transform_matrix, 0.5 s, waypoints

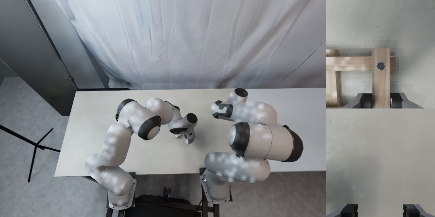R 354 -401 210, 0 0 -100, -5 -100 0, 46. L 318 -125 36, 6 11 -99, -93 -35 -9, 18. Camera -163 42 1281, 49 -3 -87, -5 -100 0
right matrix: 0.999 -0.045 -0.005 0.354 -0.045 -0.999 -0.003 -0.401 -0.004 0.003 -1.000 0.210; gripper: 0.046
left matrix: 0.353 -0.934 0.056 0.318 -0.932 -0.345 0.112 -0.125 -0.085 -0.092 -0.992 0.036; gripper: 0.018

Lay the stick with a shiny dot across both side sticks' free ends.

right matrix: 0.999 -0.032 -0.001 0.354 -0.032 -0.999 0.000 -0.401 -0.001 0.000 -1.000 0.210; gripper: 0.045
left matrix: 0.348 -0.936 0.052 0.319 -0.933 -0.340 0.117 -0.126 -0.092 -0.090 -0.992 0.030; gripper: 0.000
